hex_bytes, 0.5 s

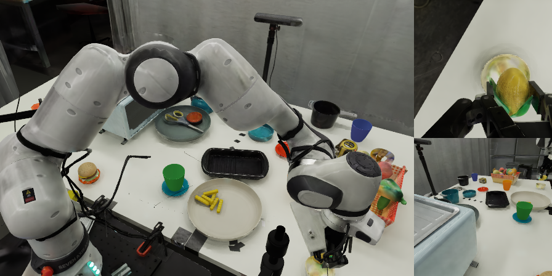R 306 784 445, -1 100 0, -11 0 99, 44. Camera 891, 0 64 76, 100 0 0

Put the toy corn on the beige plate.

7FF7FB802800800800F45
